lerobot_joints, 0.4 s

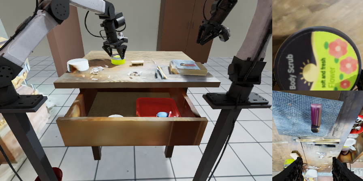R joints -7 91 78 -80 -26 83, 270 -353 159, 0 45 -90, -100 1 0, 38. L joints -38 142 129 -64 2 0, 419 64 44, 16 -16 -97, -63 -78 3, 93. Camera -411 -3 286, 86 -6 -50, -5 -100 2
{"right_j1.pos": -6.9, "right_j2.pos": 90.9, "right_j3.pos": 77.9, "right_j4.pos": -80.3, "right_j5.pos": -26.3, "right_j6.pos": 82.5, "right_grip.pos": 40, "left_j1.pos": -38.4, "left_j2.pos": 142.4, "left_j3.pos": 129.3, "left_j4.pos": -63.6, "left_j5.pos": 1.6, "left_j6.pos": 0.0, "left_grip.pos": 99}

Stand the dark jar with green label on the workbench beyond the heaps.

{"right_j1.pos": -6.9, "right_j2.pos": 90.9, "right_j3.pos": 77.9, "right_j4.pos": -80.3, "right_j5.pos": -26.3, "right_j6.pos": 82.5, "right_grip.pos": 41, "left_j1.pos": -38.5, "left_j2.pos": 128.9, "left_j3.pos": 126.8, "left_j4.pos": -72.5, "left_j5.pos": 2.2, "left_j6.pos": 0.3, "left_grip.pos": 100}
